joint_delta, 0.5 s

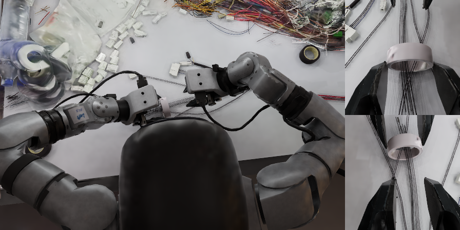R joints -41 -51 38 -15 22 32 59, 237 -44 61, -5 69 -72, 100 7 0, 29. L joints -82 68 -112 -17 -61 -4 -11, 226 27 35, 12 -77 -63, -99 -16 1, 49. Camera 41 19 742, 23 -3 -97, -12 -99 0

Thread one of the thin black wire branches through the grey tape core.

R522375404534563431604531 L480398532518440553554457
